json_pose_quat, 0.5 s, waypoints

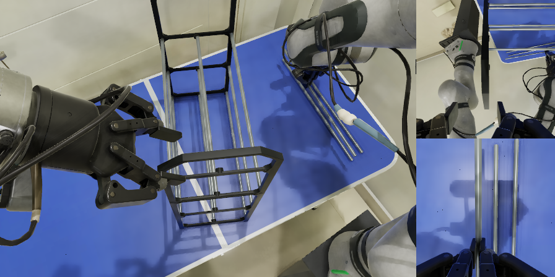R 453 -506 90, -1 0 -100, -16 -99 0, 8. L 295 -3 528, -35 -66 -66, 89 -46 -1, 57. Camera 143 47 918, 35 -23 -91, -55 -84 0
{"right": {"position": [0.453, -0.506, 0.090], "rotation": [0.002, -0.997, 0.083, 0.006], "gripper": 0.008}, "left": {"position": [0.295, -0.003, 0.528], "rotation": [0.209, 0.779, 0.473, -0.354], "gripper": 0.057}}

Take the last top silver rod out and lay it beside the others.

{"right": {"position": [0.455, -0.497, 0.033], "rotation": [0.006, -0.997, 0.079, 0.001], "gripper": 0.000}, "left": {"position": [0.348, 0.080, 0.549], "rotation": [0.210, 0.780, 0.468, -0.357], "gripper": 0.056}}
